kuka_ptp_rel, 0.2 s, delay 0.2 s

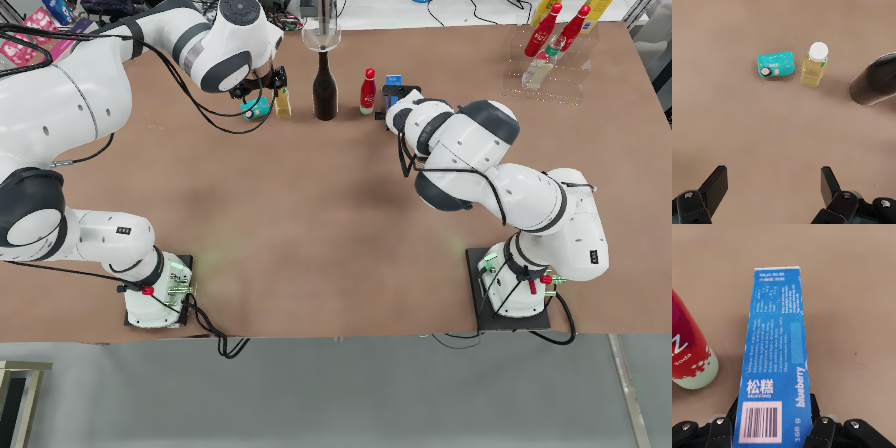R joints -91 -50 122 -132 -32 193 90, 542 -223 44, 64 -6 -77, -6 -100 3, 54. L joints -6 -17 -40 -128 6 122 -63, 386 180 344, 27 9 -96, 27 -96 -1, 80. Camera -304 -4 1158, 37 -1 -93, -3 -100 -1

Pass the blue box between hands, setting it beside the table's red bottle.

R: PTP_REL {A1 0.32, A2 -0.30, A3 -0.19, A4 0.10, A5 -0.27, A6 -0.24, A7 0.54}
R: GRIP(13.9)
L: PTP_REL {A1 0.06, A2 -0.27, A3 -0.09, A4 -0.38, A5 -0.10, A6 0.47, A7 0.05}
L: GRIP(79.9)
